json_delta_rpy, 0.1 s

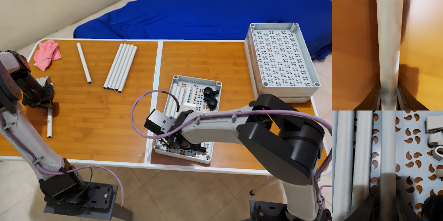R 249 8 17, 52 -8 -85, -12 -99 1, 22. L 302 540 13, -1 0 -100, 35 -94 0, 15. Camera -78 0 731, 49 10 -87, 11 -99 -5

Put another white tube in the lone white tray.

{"right": {"position": {"x": 0.3, "y": -0.2, "z": 0.0}, "grip": 0.23}, "left": {"position": {"x": 0.0, "y": 0.6, "z": 0.0}, "rotation": {"roll": -0.1, "pitch": 0.1, "yaw": -0.1}, "grip": 0.00}}
